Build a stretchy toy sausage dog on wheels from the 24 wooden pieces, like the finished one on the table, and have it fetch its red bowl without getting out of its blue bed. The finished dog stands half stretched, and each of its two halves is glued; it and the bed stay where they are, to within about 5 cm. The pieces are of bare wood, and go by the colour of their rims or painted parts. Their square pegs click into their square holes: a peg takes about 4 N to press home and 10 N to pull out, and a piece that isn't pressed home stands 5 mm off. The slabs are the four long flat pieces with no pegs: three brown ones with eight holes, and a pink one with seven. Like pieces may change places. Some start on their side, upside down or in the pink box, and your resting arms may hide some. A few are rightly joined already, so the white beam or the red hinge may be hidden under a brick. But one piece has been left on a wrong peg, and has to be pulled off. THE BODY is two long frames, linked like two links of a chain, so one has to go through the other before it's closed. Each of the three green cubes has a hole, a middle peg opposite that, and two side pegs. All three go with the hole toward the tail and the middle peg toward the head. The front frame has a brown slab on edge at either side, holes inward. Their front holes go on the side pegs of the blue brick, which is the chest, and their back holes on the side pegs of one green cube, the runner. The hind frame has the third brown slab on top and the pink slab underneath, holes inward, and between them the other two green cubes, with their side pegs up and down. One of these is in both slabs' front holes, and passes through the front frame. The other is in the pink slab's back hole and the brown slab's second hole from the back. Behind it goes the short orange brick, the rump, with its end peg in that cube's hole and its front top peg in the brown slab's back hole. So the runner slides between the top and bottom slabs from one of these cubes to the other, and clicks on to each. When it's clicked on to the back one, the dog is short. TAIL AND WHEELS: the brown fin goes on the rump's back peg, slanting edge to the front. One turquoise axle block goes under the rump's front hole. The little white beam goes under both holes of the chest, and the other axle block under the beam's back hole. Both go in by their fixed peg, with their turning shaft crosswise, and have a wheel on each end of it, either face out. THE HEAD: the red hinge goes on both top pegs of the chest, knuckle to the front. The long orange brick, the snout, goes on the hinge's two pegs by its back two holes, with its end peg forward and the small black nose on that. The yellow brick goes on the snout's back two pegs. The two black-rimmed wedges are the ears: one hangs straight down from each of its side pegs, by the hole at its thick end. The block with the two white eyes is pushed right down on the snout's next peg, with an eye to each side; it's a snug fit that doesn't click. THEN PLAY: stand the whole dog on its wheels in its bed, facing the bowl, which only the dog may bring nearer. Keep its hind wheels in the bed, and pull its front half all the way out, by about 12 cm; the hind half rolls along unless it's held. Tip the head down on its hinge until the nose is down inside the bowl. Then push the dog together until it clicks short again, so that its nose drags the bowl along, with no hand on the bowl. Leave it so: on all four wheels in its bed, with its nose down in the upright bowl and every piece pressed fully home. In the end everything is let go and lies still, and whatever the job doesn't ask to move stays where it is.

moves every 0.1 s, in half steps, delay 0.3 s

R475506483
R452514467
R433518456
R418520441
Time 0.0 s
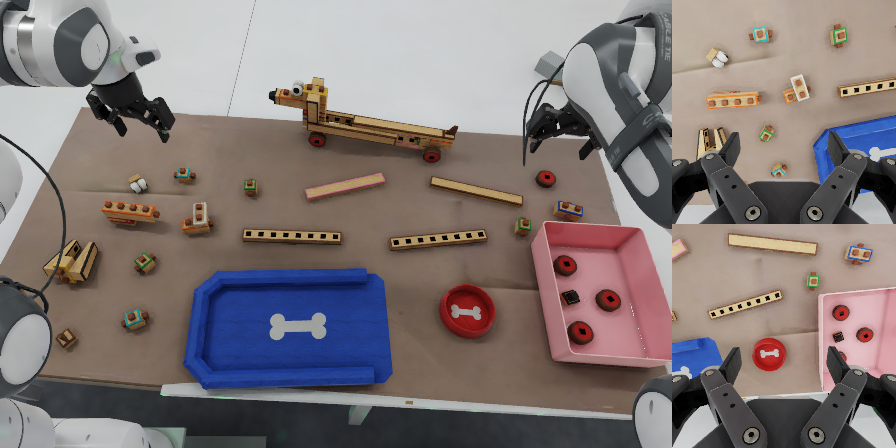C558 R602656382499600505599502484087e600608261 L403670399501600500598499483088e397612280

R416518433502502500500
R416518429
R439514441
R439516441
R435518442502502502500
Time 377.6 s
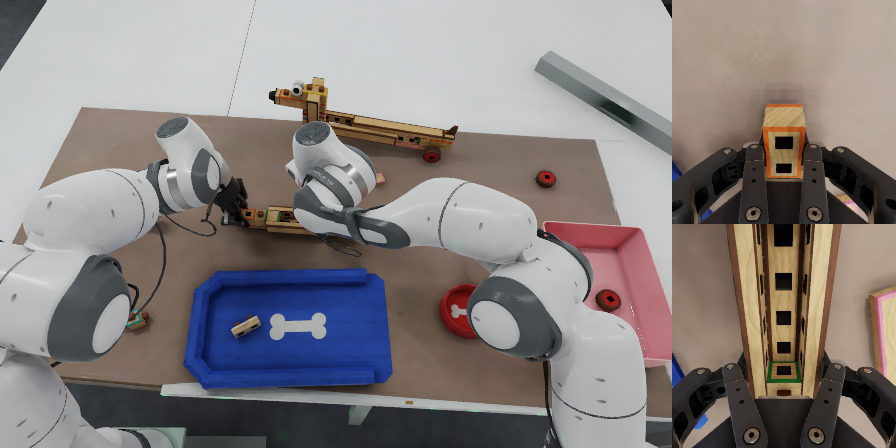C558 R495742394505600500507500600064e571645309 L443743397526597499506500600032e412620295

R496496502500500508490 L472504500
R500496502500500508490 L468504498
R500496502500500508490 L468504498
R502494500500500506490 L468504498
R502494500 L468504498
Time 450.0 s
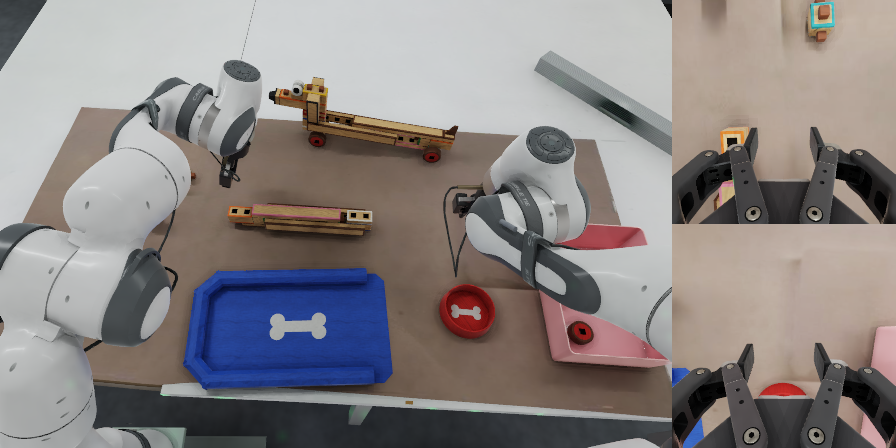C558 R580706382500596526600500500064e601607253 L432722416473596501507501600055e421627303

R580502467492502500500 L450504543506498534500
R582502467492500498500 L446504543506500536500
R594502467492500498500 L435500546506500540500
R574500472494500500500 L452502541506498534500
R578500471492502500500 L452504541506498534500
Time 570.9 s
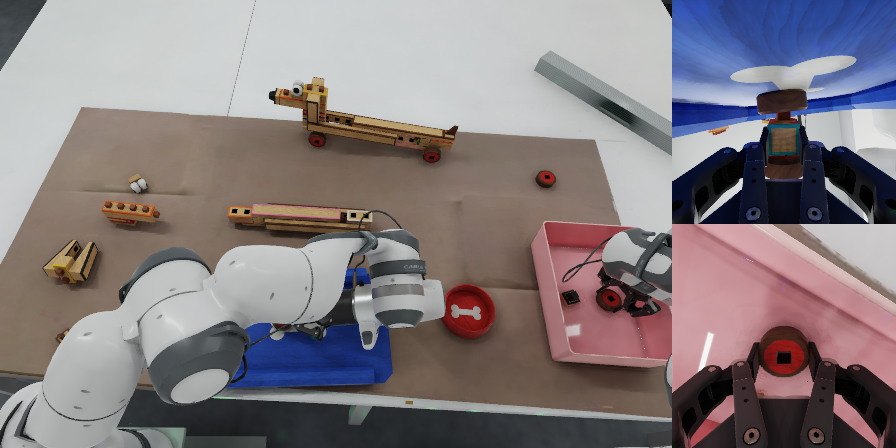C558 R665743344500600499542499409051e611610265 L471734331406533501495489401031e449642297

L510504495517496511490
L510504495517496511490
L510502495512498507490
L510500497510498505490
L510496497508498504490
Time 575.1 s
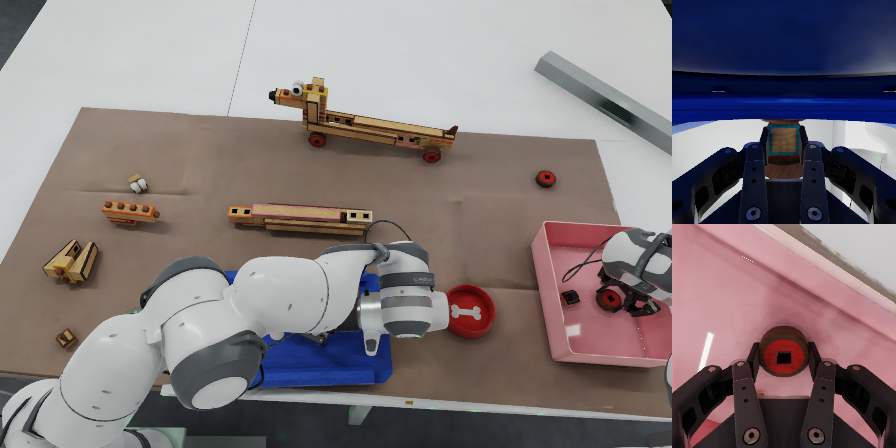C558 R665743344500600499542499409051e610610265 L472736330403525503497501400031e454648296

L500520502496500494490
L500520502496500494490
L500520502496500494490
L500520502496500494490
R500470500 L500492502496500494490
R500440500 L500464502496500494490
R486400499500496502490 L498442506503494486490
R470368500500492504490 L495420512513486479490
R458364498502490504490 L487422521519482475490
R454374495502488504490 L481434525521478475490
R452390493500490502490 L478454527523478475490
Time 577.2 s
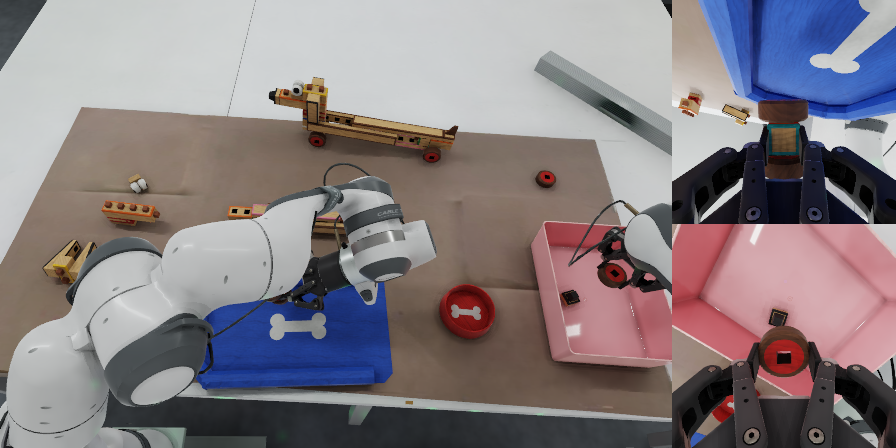C558 R645706344500600501555501417051e613610232 L469721340415552488524518405031e439631295

R403508484496488502490 L478490533521480481490
R421506487496492502490 L480490527517484485490
R415504487498492502490 L478488529517484485490
R411504485498492504490 L478488531519482485490
R397504484496490504490 L478490535521480481490
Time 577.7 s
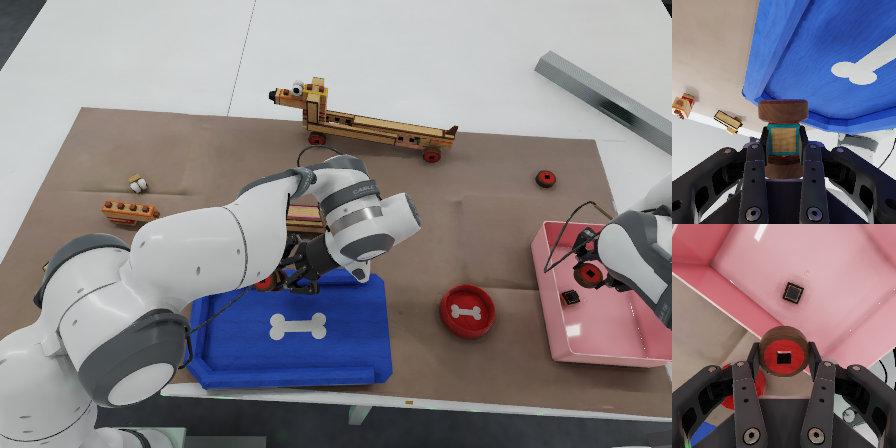C558 R631705343501600501560500420051e613611228 L466719346423562486536524410031e433627293

R415504485496492504490 L482490527517484485490
R411504485496492506490 L480488529517484485490
R405504485496490506490 L478486531519482483490
R391504484496490508490 L478488535521480481490
R407504485494492508490 L482488527517484485490
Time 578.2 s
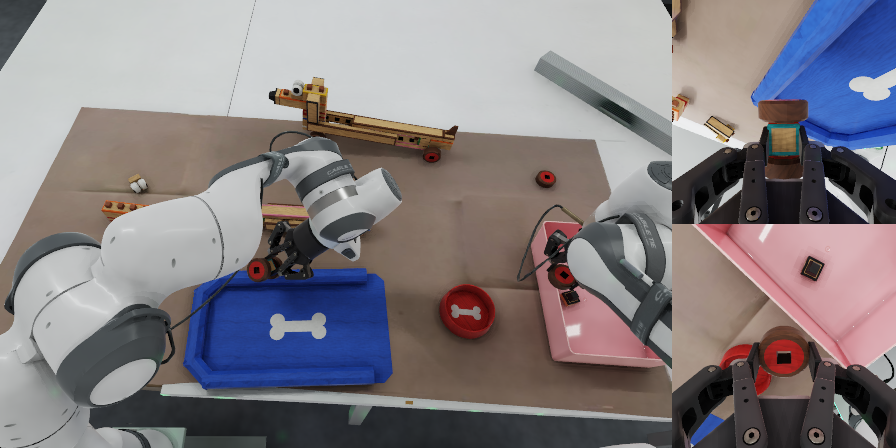C558 R618705342503600501565499424051e613611225 L463718352431570484547528416031e428623292

R403504484495492510490 L480486527517484485490
R399506484495492510490 L480486531519482485490
R387504483495492510490 L478488535521480481490
R405504483495494510490 L482488527517484485490
R403504482495492510490 L480486529517484485490
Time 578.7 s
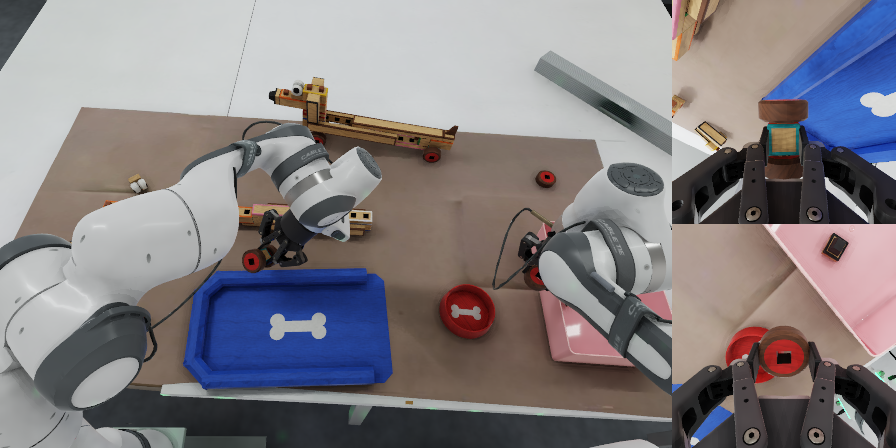C558 R605705342505600502569498428051e613612224 L460717358439578485558530424031e423620290

R399506482495492510490 L480486531519482485490
R387506481493490510490 L480486537521480481490
R407506483495494510490 L482488527517484485490
R405508485492494508490 L480486527517484485490
R401508488492492508490 L480486529517482483490
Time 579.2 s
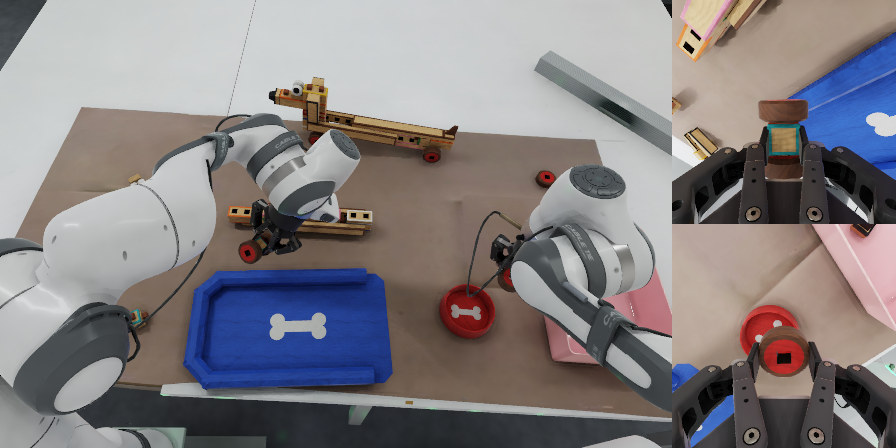C558 R590705340504600502573499432051e613612225 L457716365449585487568531434031e418618288

R387510487492490508490 L480486535521480481490
R405510491492494508490 L482486527515484485490
R400512496492494508490 L480484529517484485490
R396512498490492509490 L482484531517484485490
R382514499490490507490 L482484537521480481490
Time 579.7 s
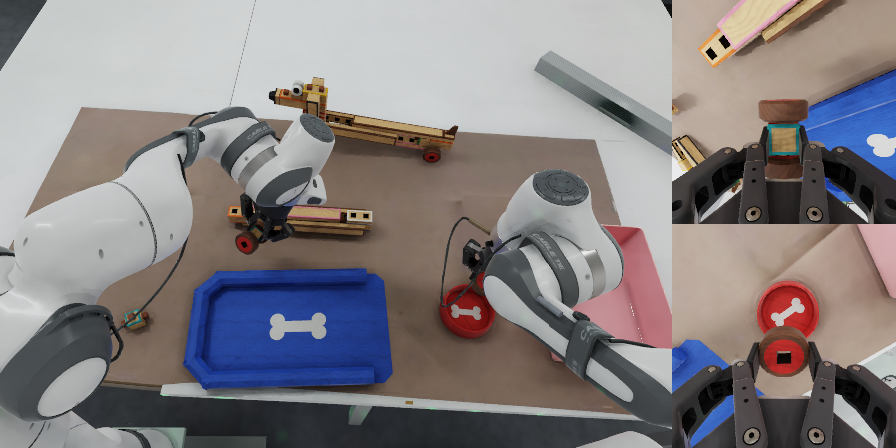C558 R576704338503600503577500436051e614611226 L454715371459591491578529444031e414616286

R402514502490494507490 L484486527515484485490
R396514504490494505490 L480484527517484485490
R392514504488492507490 L480484531517484485490
R380512501488492507490 L480484537521480481490
R398512502488494507490 L484484527515484485490
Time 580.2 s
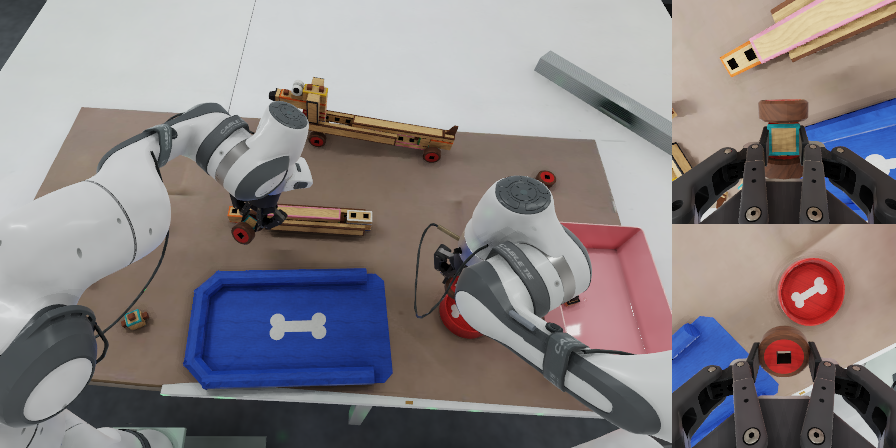C558 R563704336503600505581501441051e613610228 L451714377469595495585526455031e411614283

R396514502488494505490 L482484527517484485490
R390514500488492505490 L482482529517484485490
R378514499488490505490 L482482535521480481490
R396514500488494505490 L484484527515486485490
R392516498488494505490 L480484527515484485490
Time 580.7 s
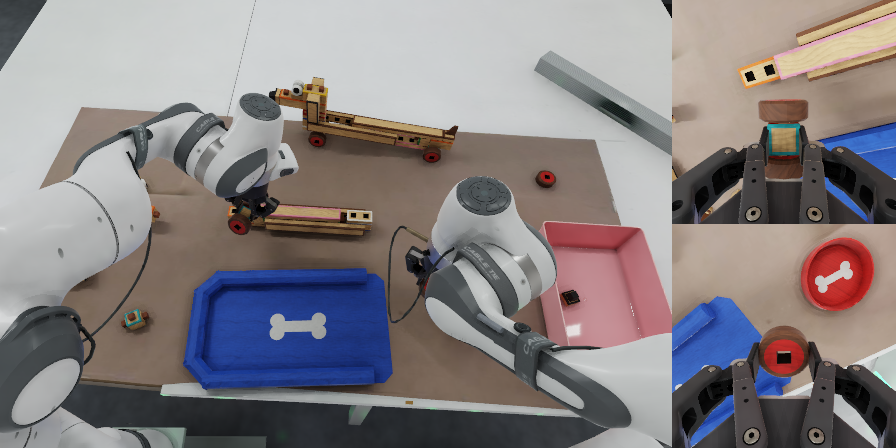C558 R549704335502600505584501445051e609609233 L448713383478598502591521466031e408613281

R388516498488492505490 L482482531517484485490
R378516497488492505490 L480480537521480481490
R396516498488494505490 L484482527515486485490
R392518496488494505490 L481484525515484485490
R388518496488492505490 L482482529517484485490
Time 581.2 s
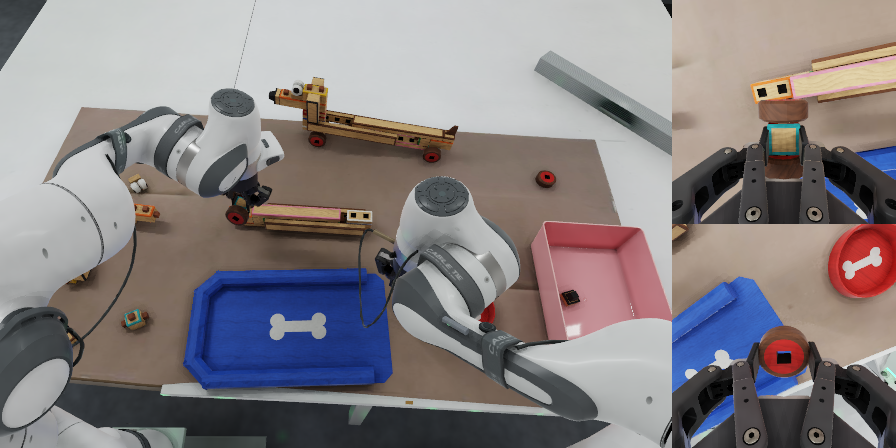C558 R535704335502600505587501450051e605608239 L445712390487599509596515477031e406612279

R375518493488492505490 L482482535521480481490
R395518494486494505490 L485484525515486485490
R391522492486494505490 L487498517513488489490
R387522494486492503490 L491508513511488489490
R377522491486492503490 L493518514511488489490
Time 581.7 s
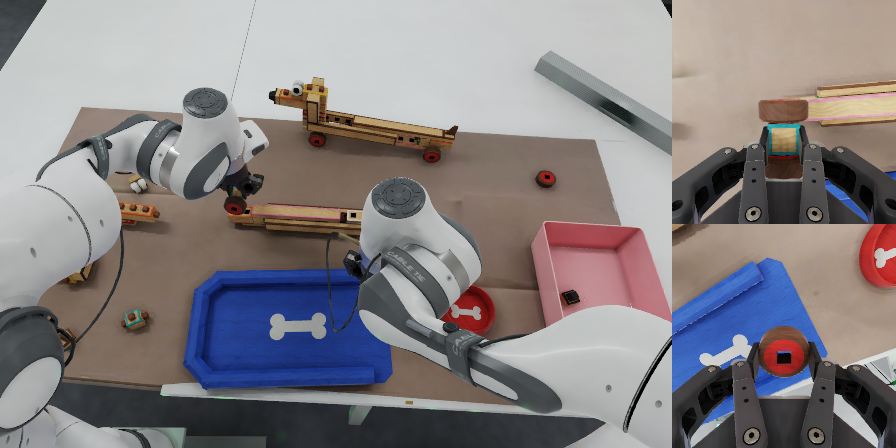C558 R522703334502600505589501455051e599607245 L443711396495598517599507487031e404612278

R395522492486494503490 L493514510510492491490
R397536490486492503490 L494506508506496496490
R397550490486492501490 L498496506
R389558488486490501490 L500490506
R389578490488490501490 L500488506
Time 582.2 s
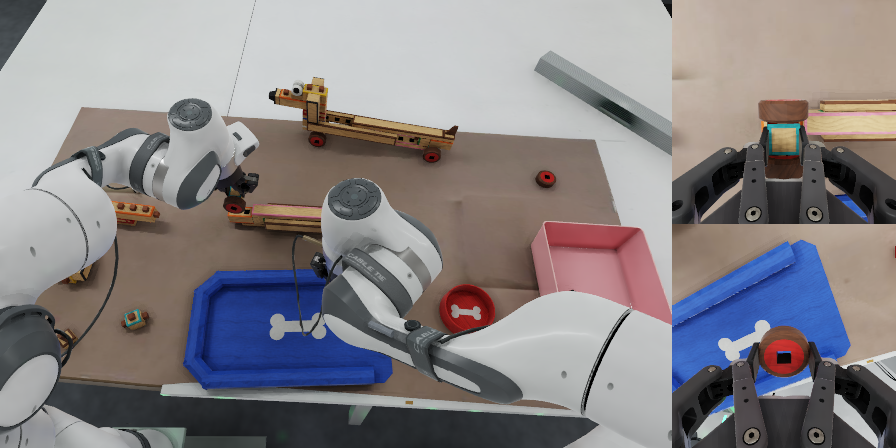C558 R507703333501600506592502460051e593608251 L441714399500597523600501494031e403611277

R395594492488488501490 L502488506
R405606493490488501490 L500490506
R430588496490492501490 L500490504
R438588498492492498490 L500492502
R442592499492490498490 L500494502
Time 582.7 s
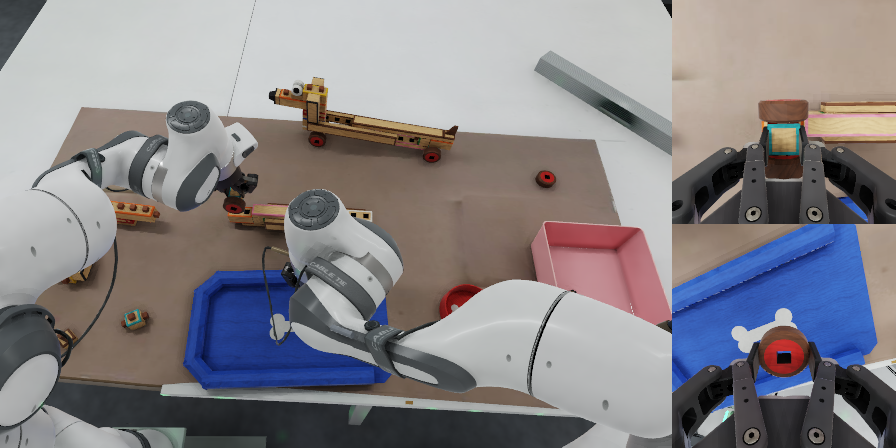C558 R492711332500600504594501467051e583610259 L440715399501597524600500495031e403611277

R440598497494488498490
R448584499494490498490
R454586501494490498490
R460582502494490498490
R464578502496490496490
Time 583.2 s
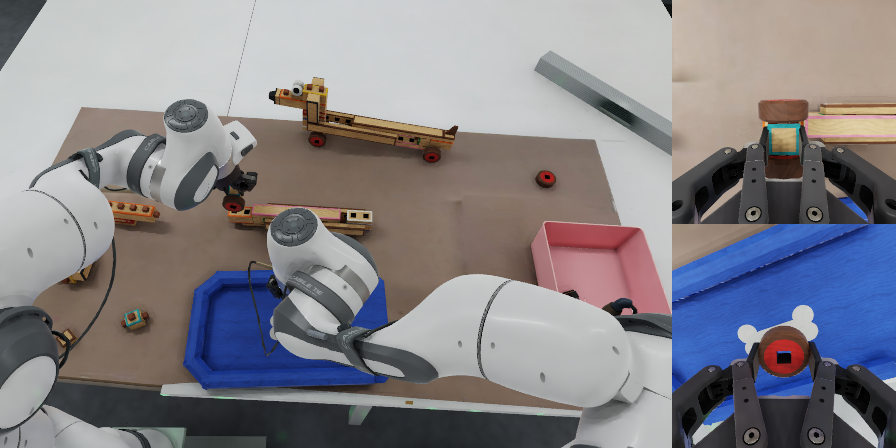C558 R484724331499600502595502470051e576613265 L440714399501597525600500495031e403611277

R470570502496490496490
R472564502496492496490
R476560501496492498490
R480556501496494498490
R482556501496494498490
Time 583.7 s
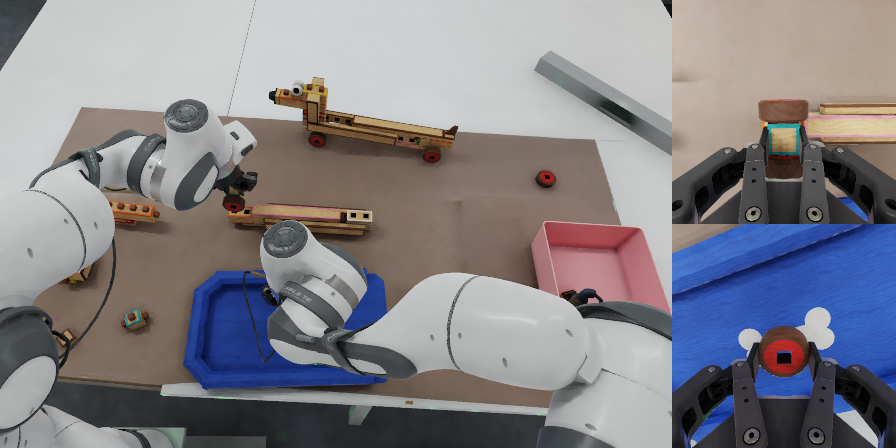C558 R481733331499600502596502473051e571616269 L440714399501597525600500495031e403611277

R484550501496494496490
R486550499496494496490
R486552499496494496490
R486554499496494496490
R486550499496494496490
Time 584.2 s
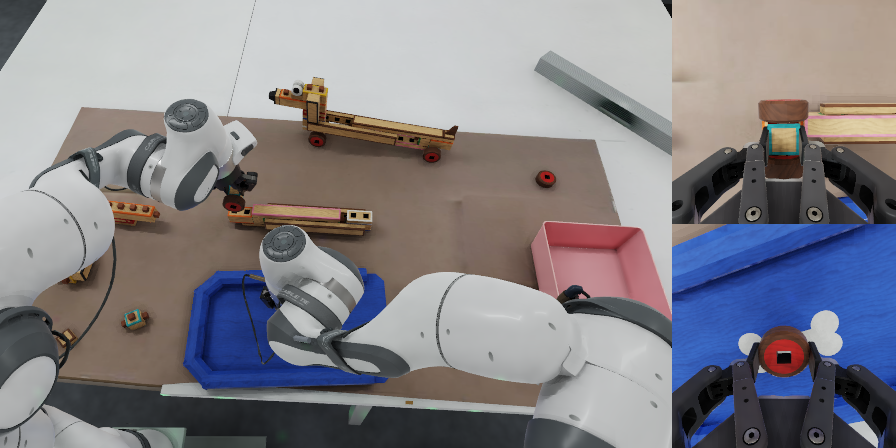C558 R480737331499600501596502473051e569617271 L440714399501597525600500495031e403611277

R486546499496494496490
R486540499496494498490
R486536499496494498490
R488534499496494498490
R488534499496494496490
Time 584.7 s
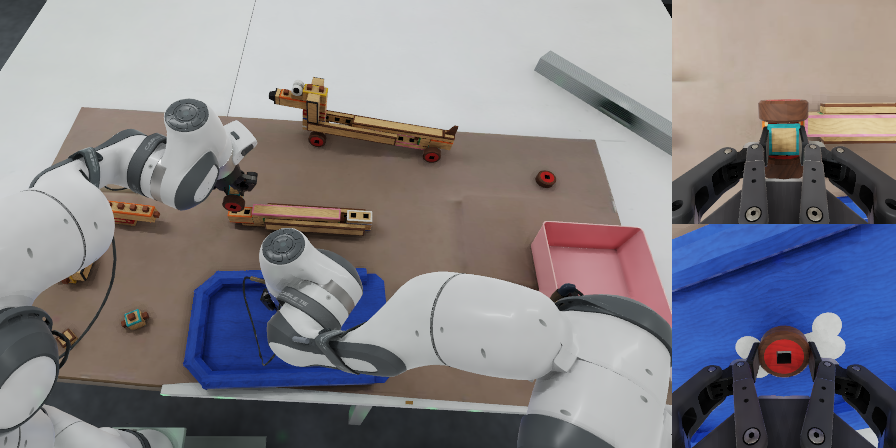C558 R480739331499600501596501474051e568618272 L440714399501597525600500495031e403611277

R488532501
R488524503
R492514504
R496504504
hold
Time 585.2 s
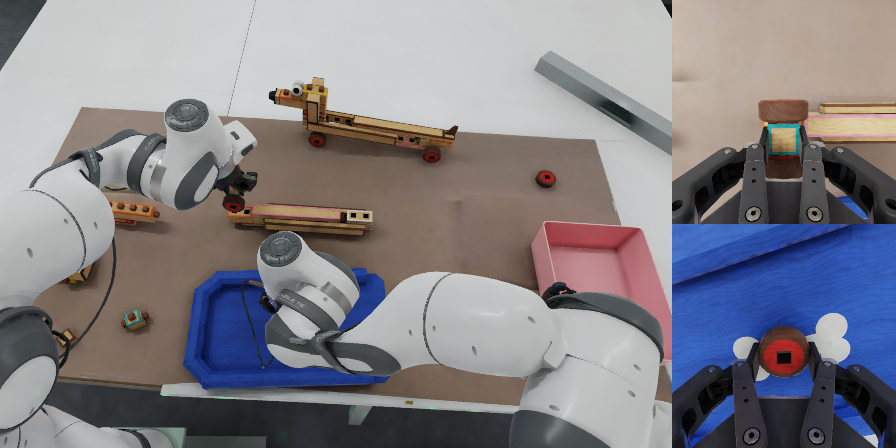C558 R479742330500600500597500476051e567619273 L440714399501597525600500495031e403611277

R504498498
R504498498
R504498496
R504498496
R504498496
R504498496
R504498496
R504498496
R504498496
R504498496
R504498496
R504498496
R504498496
R504498498
R504498498
R502498498500502502526
R502498498500502502526
R502468498500502502526 L476490499
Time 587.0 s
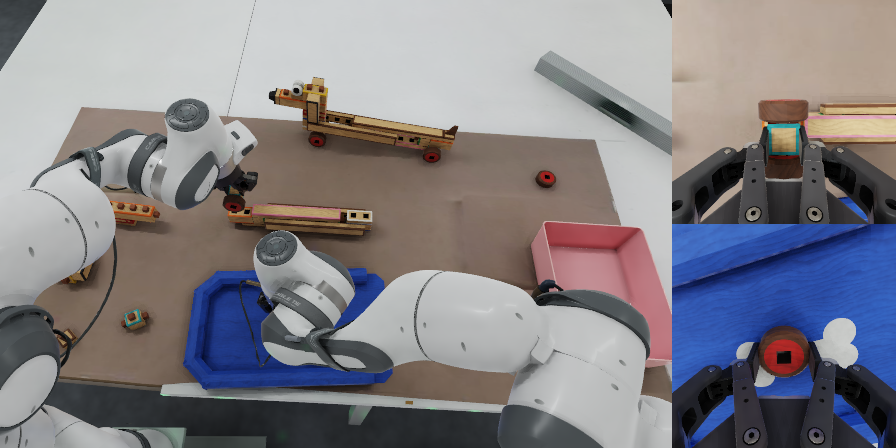C558 R478744331500600500597499476051e565620274 L440714399501597525600500495031e403611277

R502440498500502502521 L452482499
R498416504496510506519 L424482496
R495402512495520512510 L405482491
R493418516495518512510 L419486487
R494436534493526514500 L425498478
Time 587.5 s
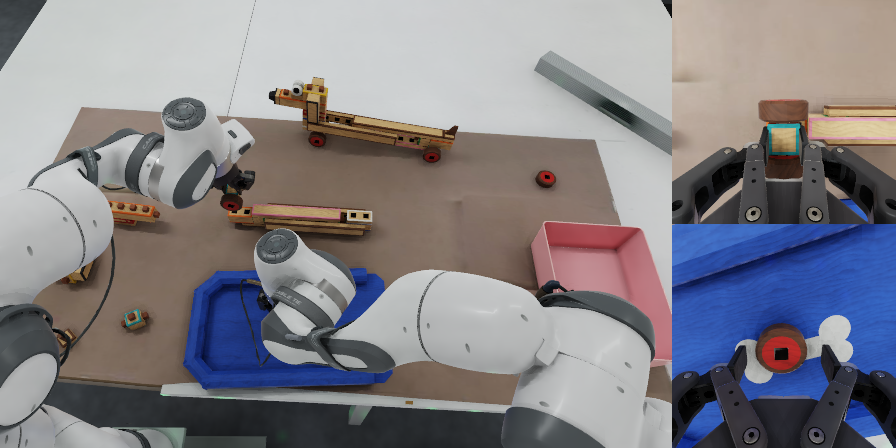C558 R479741331501600499597499475077e566619274 L438714400501597525600500497031e402611277

R493450548489534519500 L432512474
R490460565485542521500 L452512473
R488464577483546523500 L471508476
R485470585483548523500 L489500481504504496490
R481478591483548523500 L499494482504504496490
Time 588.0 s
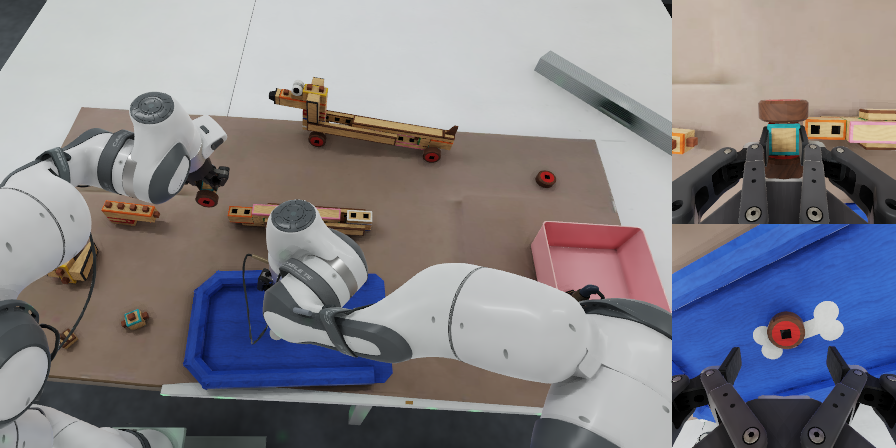C558 R478728334491599493592506461087e571616271 L423713402499597524600502497031e400611276

R477488595483548521500 L499494482504504496490
R474498602483548521500 L499494482504504496490
R470504606483548521500 L499494482502504496490
R468506610483548523500 L497496486
R468506612485548523500 L498496492
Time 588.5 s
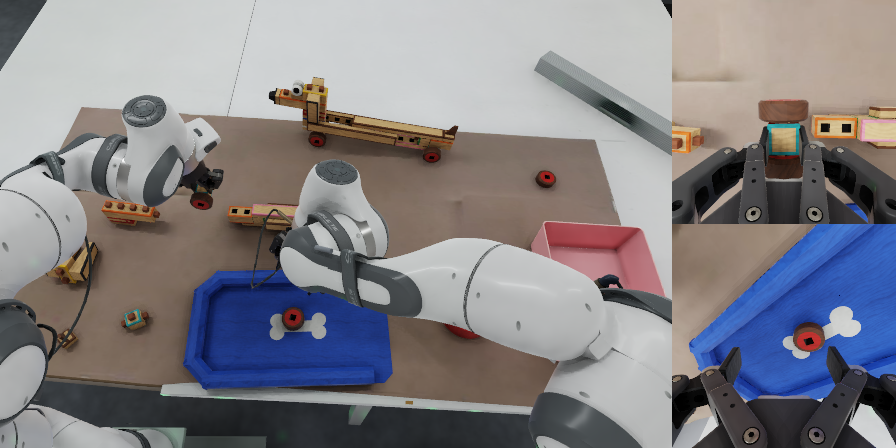C558 R479722345475596488578512439087e574616274 L421715401499597524600502497031e399611276

R469504614485550523500
R471504614483550523500 L502502504
R471502614483550523500 L504504506
R473502616483550523500 L502504506
R475504616483550521500 L502504506
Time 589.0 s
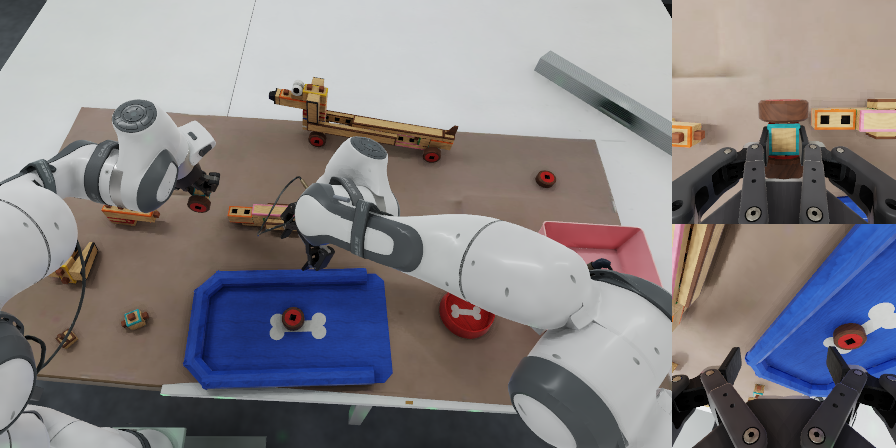C558 R477720363456589487553514416087e572620282 L420713398501597525600500496031e398610272

R475504616483548521500 L500504506
R475504614483548521500 L500504506
R477506589487536517500 L500504506
R479508583489534515500 L500504506
R478508577489532515500 L500504506
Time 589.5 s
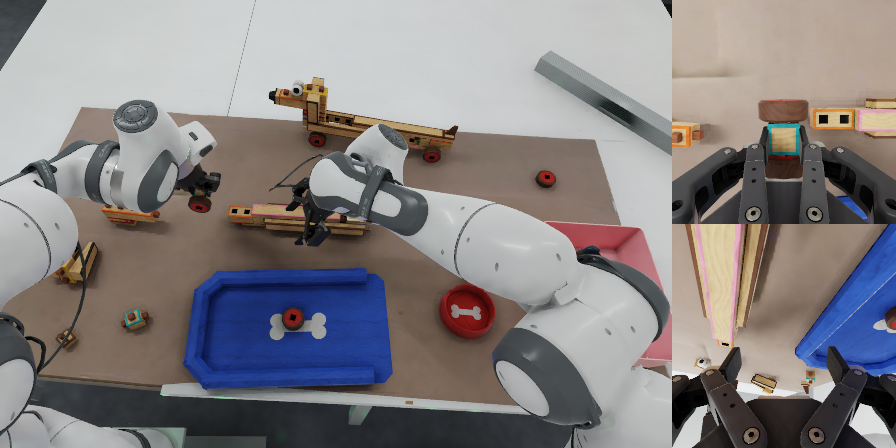C558 R475719379441580492525509404087e572625289 L420713398501597525600500495031e398610272

R478506575491532515500 L500502506
R482508561493524510500 L500500506
R479518551494518508500 L500498506
R476522541494516506500 L500496506
R474526538496514506500 L500496504
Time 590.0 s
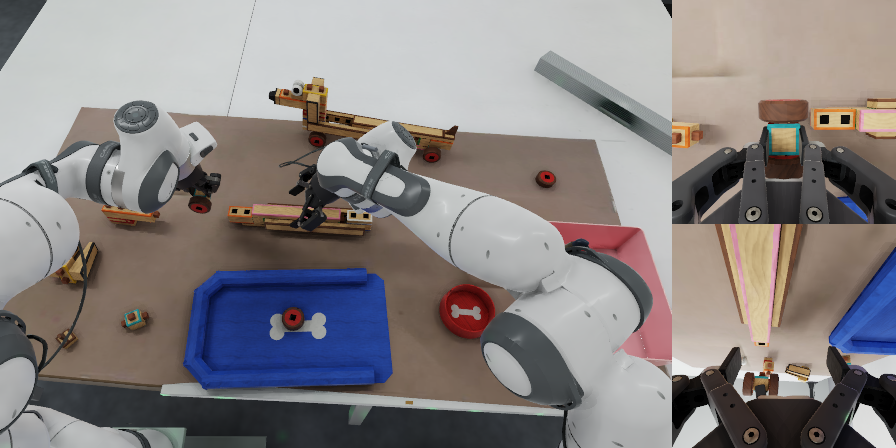C558 R474718390433574498506503400087e571628294 L420714398501597525600500495031e398610273

R474526536496512506500
R474526536498512506500
R476524535498512506500
R478524535498512506500
R480520531498510504500
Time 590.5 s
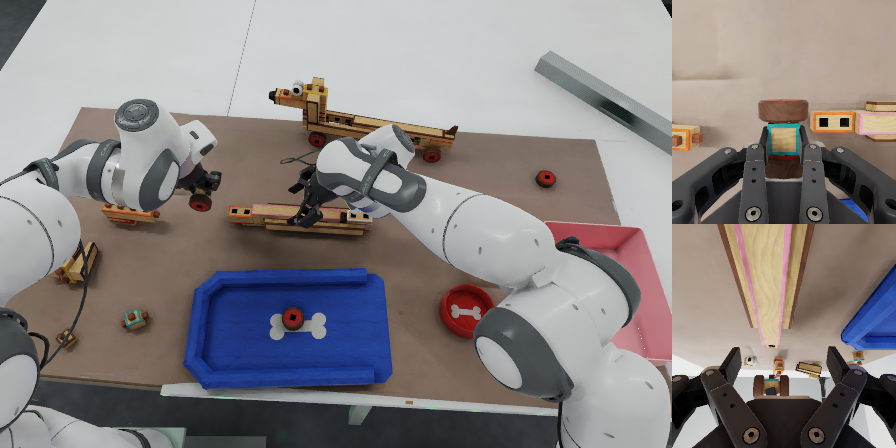C558 R472721393431572500500501400087e570631296 L421714399501597525600500495031e398610273

R484516529498508504500
R486512529500508504500
R486508527500506504500
R487508525500506502500
R487508525500506502500
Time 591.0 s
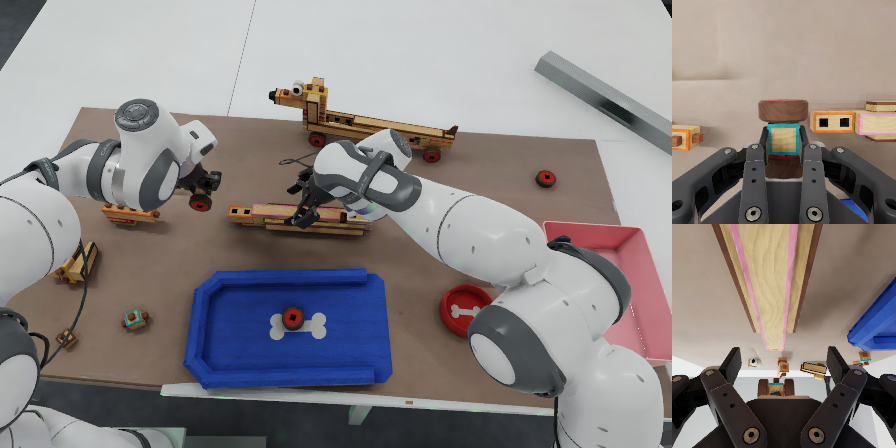C558 R470723394430572501498500400087e569633297 L421714399501597525600500495031e398610273

R489508523
R493508516
R497506510
hold
hold
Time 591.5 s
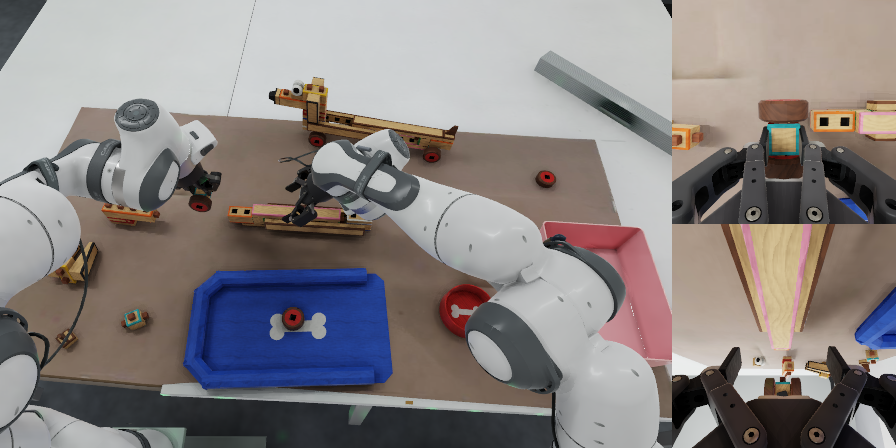C558 R469724397429571503495500400087e568634299 L420714399501597525600500496031e398610273

R502496496
R502498494
R504498494
R504500494
R506500496
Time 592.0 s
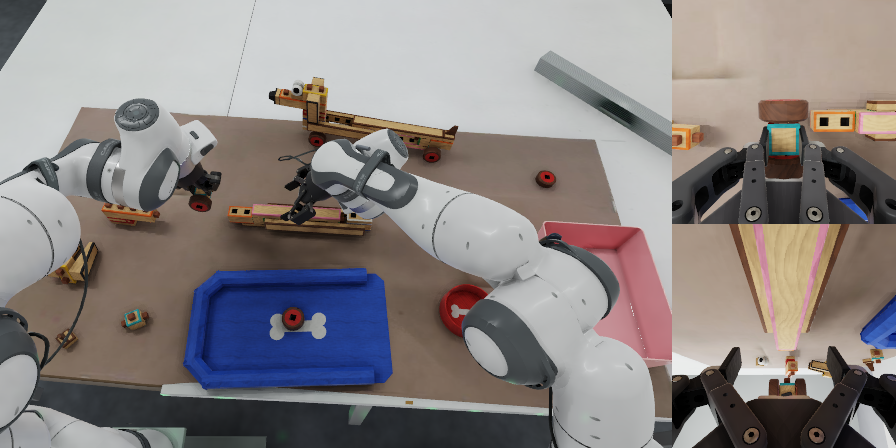C558 R468724398429570504494500400087e568635300 L420714399501597525600500496031e398610273

R506500496
R506500496
R506500496
R506500496
R504498496
R504498496
R504498496
R504498496
R504500496
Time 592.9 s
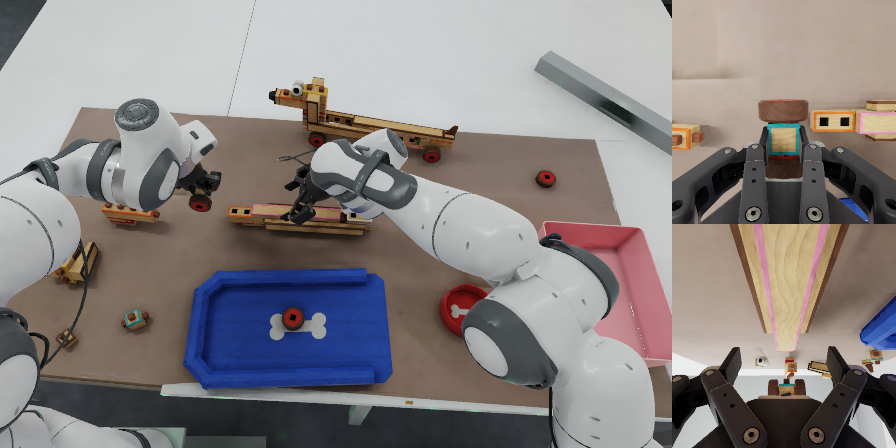C558 R468725398429571504495500400087e568635300 L420714399501597525600500496031e398610273

R504500496
R502502496
hold
hold
hold
